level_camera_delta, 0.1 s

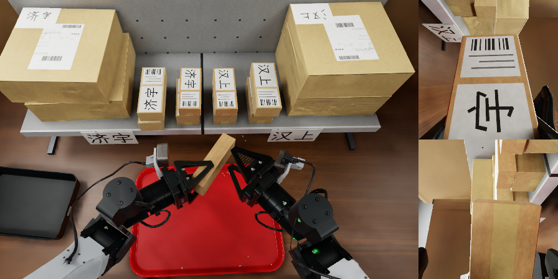R 60 532 221, -67 1 74, 0 100 -1, 92. L 0 545 202, 87 5 49, 3 -100 5, 56. Camera 784, 1 89 46, 100 -1 0

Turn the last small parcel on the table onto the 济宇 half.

R553506477515511475501 L481471524512486516459
